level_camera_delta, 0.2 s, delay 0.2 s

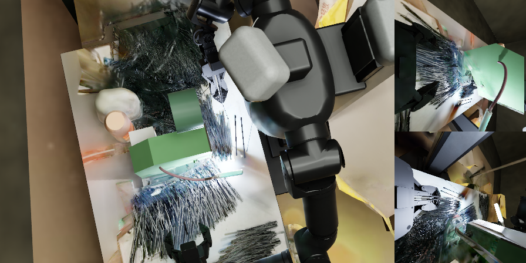R 85 1640 392, 25 67 -70, -94 0 -34, 0. L -43 1631 -38, -21 67 72, 96 1 28, 92. Camera 1739, 0 99 17, 100 0 0

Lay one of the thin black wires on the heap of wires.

R426522506503510502499 L500500500
